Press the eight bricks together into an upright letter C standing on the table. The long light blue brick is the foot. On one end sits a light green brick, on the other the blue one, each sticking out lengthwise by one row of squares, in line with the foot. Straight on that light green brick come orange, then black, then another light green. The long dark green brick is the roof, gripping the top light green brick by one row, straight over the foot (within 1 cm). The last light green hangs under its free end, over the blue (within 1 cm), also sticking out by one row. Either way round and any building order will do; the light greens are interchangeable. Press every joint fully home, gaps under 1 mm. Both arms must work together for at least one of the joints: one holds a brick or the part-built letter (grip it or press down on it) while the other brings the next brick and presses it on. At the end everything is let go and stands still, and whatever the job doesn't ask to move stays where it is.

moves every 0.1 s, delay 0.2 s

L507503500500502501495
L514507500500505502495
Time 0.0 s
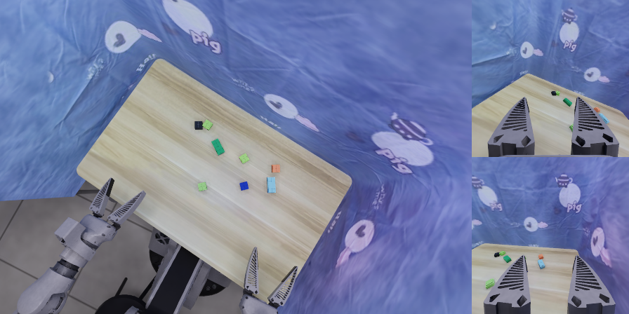C582 R530691203539534586591503458119e443652063 L415696255541538583590469469119e356653104

L523513500500509504489e471517524
L530516500500511506489e465522532
L532515499500511505489
L533514499500511505489
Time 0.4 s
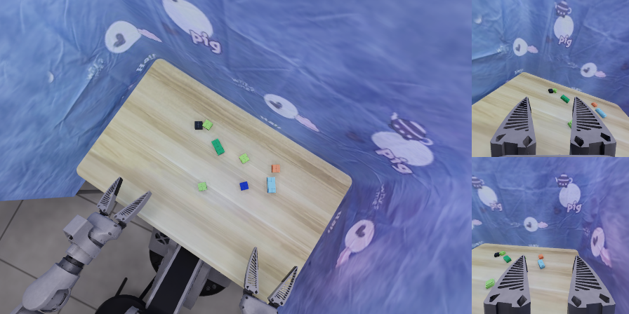C582 R530691203539534586591503458119e443652063 L423701255547540578588474460103e351658110

L533516500500512506489
L533516501500512506489
L534515501501512506489
L534515501501512506489
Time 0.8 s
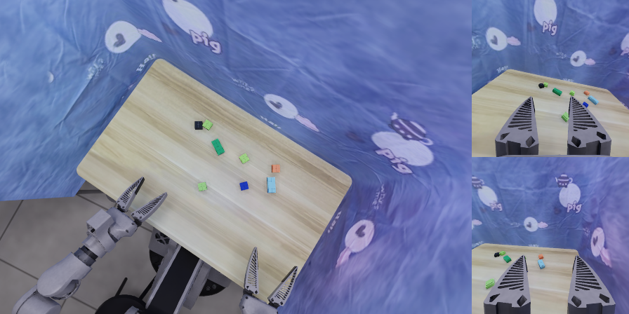C582 R530691203539534586591503458119e443652063 L436707254556545569582479447085e344668123

L534516501500512506489
L533516501500512506489
L533515502501513506489
L533515502501512506489
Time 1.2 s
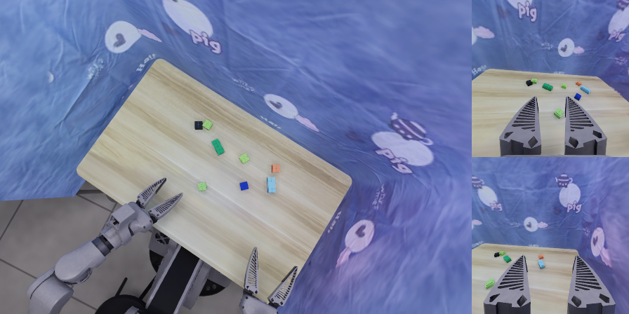C582 R530691203539534586591503458119e443652063 L450714254563550559573485434066e343678140

L532515503501512506489
L531515504501512506493
L531515504501512506500
L531515504501511506500
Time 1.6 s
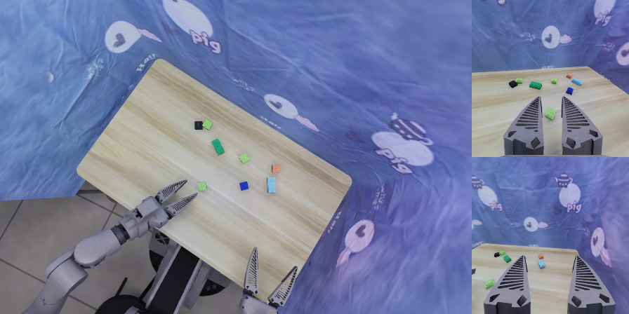C582 R530691203539534586591503458119e443652063 L464721253569555547561490422049e344684159

L531514505501511506500
L531514505501512506500
L530514506502512506500
L530514507502511506500
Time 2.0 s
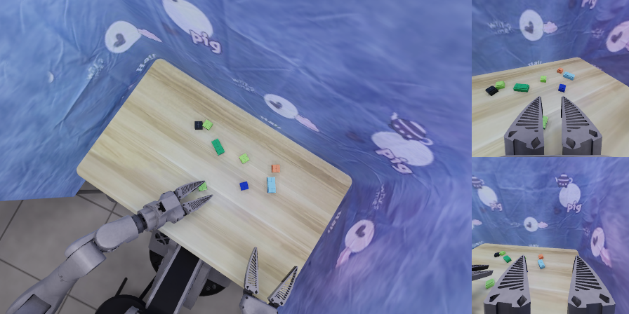C582 R530691203539534586591503458119e443652063 L478728252572561535547494412049e349687178

L527513507501510505500
L517506508501506503500
L514505507501505503500
L515507502501506503500e510492528
